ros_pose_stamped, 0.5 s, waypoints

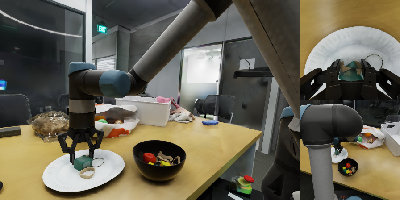R 540 263 27, 0 0 -100, -43 -90 0, 40. Camera 89 485 281, 62 -77 -11, -77 -63 6
pose: {position: {x: 0.5403, y: 0.2628, z: 0.0272}, orientation: {x: 0.975, y: -0.220, z: 0.001, w: 0.001}}
gripper: {position: 0.0404}

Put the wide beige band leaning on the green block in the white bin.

pose: {position: {x: 0.5612, y: 0.2525, z: 0.0520}, orientation: {x: 0.976, y: -0.217, z: -0.001, w: -0.002}}
gripper: {position: 0.0008}
